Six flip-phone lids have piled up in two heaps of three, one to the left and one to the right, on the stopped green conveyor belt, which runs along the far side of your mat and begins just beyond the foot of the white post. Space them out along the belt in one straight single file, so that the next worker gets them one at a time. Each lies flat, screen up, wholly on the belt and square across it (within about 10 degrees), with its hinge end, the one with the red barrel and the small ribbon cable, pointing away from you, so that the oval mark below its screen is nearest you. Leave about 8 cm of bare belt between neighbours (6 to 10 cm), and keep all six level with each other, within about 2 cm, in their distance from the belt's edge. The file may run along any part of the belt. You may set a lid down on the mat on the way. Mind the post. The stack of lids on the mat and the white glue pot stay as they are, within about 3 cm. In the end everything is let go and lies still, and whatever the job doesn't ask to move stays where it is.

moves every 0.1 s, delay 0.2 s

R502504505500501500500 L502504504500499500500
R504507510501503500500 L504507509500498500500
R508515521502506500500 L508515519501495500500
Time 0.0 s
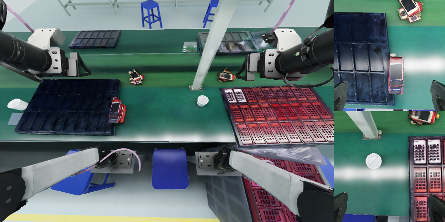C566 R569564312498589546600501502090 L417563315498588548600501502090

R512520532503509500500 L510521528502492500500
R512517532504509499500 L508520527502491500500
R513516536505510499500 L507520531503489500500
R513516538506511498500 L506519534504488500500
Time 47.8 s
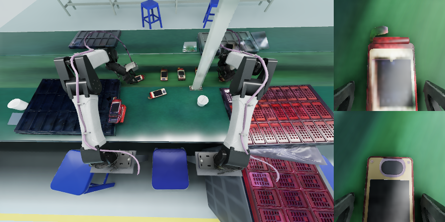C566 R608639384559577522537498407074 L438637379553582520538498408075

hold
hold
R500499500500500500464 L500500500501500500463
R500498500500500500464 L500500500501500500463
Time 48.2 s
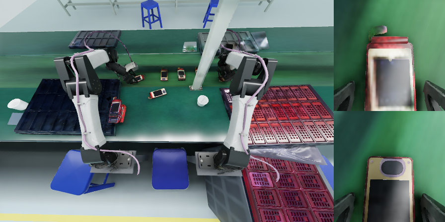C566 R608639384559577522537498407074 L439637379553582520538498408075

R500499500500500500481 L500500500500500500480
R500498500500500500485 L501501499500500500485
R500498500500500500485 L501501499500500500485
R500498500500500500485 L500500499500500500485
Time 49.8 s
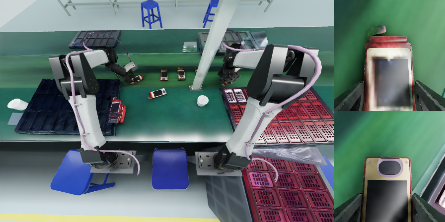C566 R600630367550581531560493421054 L438637377551583523549494413054

R480471492510481499490 L494477512505488501490
R478471491510480500490 L493476514506487501490
R476472491510479500490 L493476514506486501490
R477476490509480500490 L494477514506488501490
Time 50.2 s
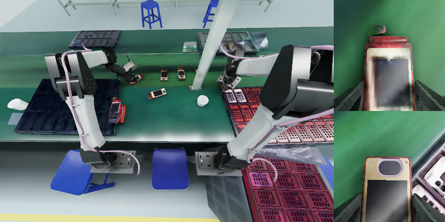C566 R595628357542582539573494432054 L436636378547584527559493419054

R476476488508479499490 L493476515506487501490
R474475488509478499490 L493476516507486501490
R476478488508480499490 L494477514506488501490
R474477487508479500490 L494476515507487501490
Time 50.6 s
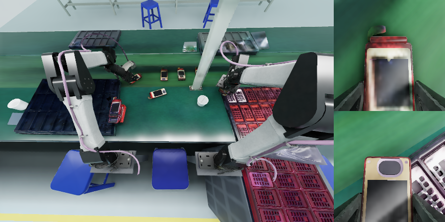C566 R588625347532581548586497449054 L434636379542584533569493428054

R472478486508477500490 L494475516507487501490
R474480488507480500490 L496476514506488501490
R470481487507478500490 L495475515507487501490
R467482487506476500490 L496475515507486502490
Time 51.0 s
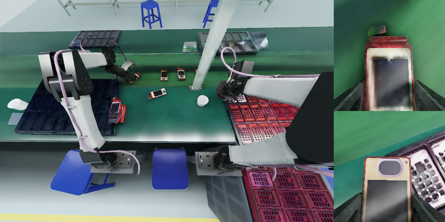C566 R581622338522581555594498466054 L432636380538585537577494437054

R471485489505480500490 L497476514507488502490
R466485489505478501490 L496475516507487502490
R462487488504476501490 L494475516507486501490
R468491489503480501490 L495476514507489501490
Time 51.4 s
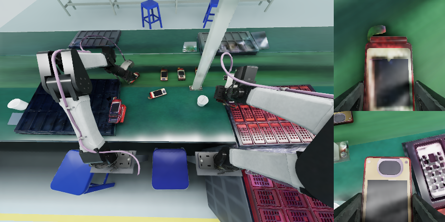C566 R574619333513580559598498481054 L431636381533585541583494445054

R464491490503479501490 L495475515507488501490
R460491491503477501490 L494475516507487502490
R466492493503481502490 L496475514507489502490
R462491494503480502490 L496475514507489502490
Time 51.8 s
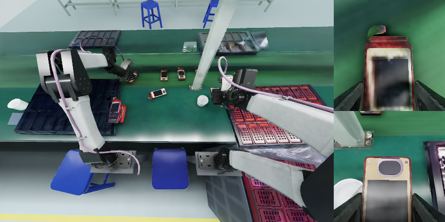C566 R565618328501579561600499501054 L430636382527586544589495455054

R459492496503478502490 L495476514507488501490
R463493497503481502490 L496476514508490501490
R461493498503480502490 L495476513508490502490
R458493500503479502490 L495476513507489502490
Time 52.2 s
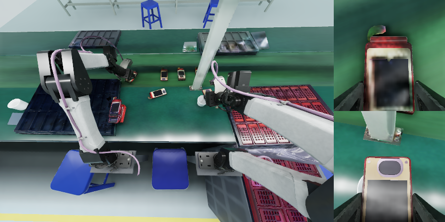C566 R555617326488579560598499520054 L428636383522586546593495464054

R462493501503481502490 L496476513507490502490
R459493503503480502490 L496477514507490502490
R457494506503479502490 L495477514507490502490
R461492508503482502490 L496477513507491502490
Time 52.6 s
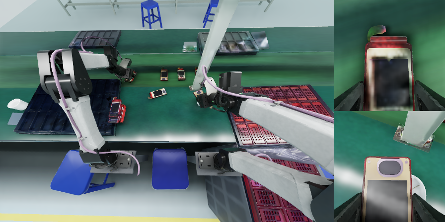C566 R544618324477579556593500538054 L427636384517586548596496472054

R459491511504480503490 L496478513507491502490
R457491512505478503490 L495479513507490501490
R452494514505476504490 L495480513507490501490
R451496515505475504490 L495481513507490501490
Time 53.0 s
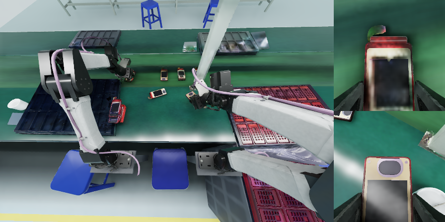C566 R534620323468581550584500554054 L426636385513586549598497480054

R456498518506477505490 L496482513507490502490
R460499520506478505490 L497484513507490502490
R464504520506479505490 L497485512507491502490
R466507520506480505490 L497487512506492502490
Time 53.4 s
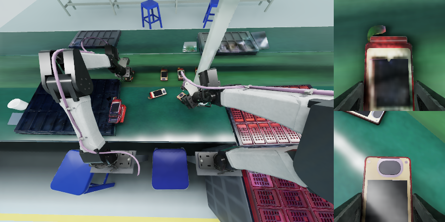C566 R522623325458581540570502571054 L425636386508586550599497489054

R470510518506482505490 L496489511506493502490
R474509516506485505490 L496491511506493501490
R478504513506489505490 L498491511506495501490
R482501512507492505490 L499494510505496501490
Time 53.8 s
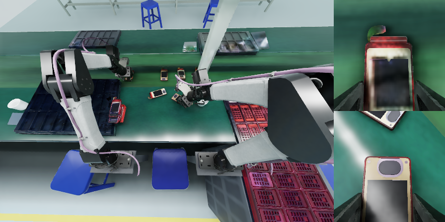C566 R516631329451582531558503581054 L424636386504586551600498495054

R484500511506493506490 L500495509505497502490
R485501510506494505490 L500497509504498502490
R487501508504495505490 L500498508504498502490
R488500507504496505490 L500499508504498501490
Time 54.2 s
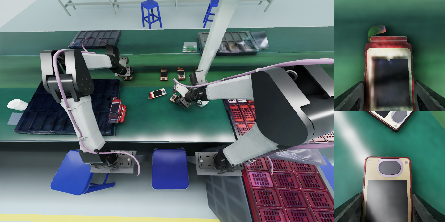C566 R513635330449581530553502585054 L424636387502585553600498498054

R489500506504497505490 L500500508504498501490
R489501505503497504490 L500501507503499501490
R490502503502497504490 L500502507503499501490
R491503501501497504490 L500503507503499501490
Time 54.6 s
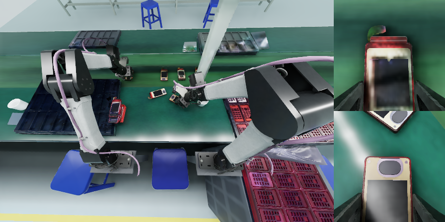C566 R513636331448580531552501585054 L424636387502585553600498499054

R491501501502497504490 L500503506503499502490
R491499501502497504490 L500502506503499502490
R491498500501497504490 L499501506503499502490
R491498500501497504490 L500500507503499501490
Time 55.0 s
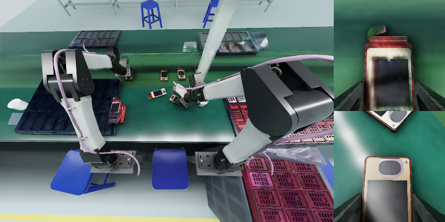C566 R513638332448579531552500585054 L424636387502584553600498499054

R491498500501497504490 L500500507503499501490
R491498500501497503490 L500500506
R492498500501497503490 L500500504
R495498500 L500498503
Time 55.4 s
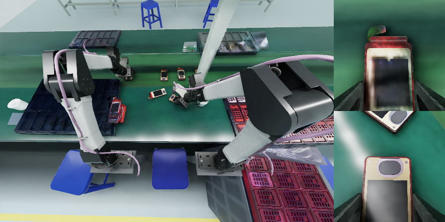C566 R512638332447579532552501586054 L424637388501584554600499499054

R497498501 L500498502
hold
hold
hold
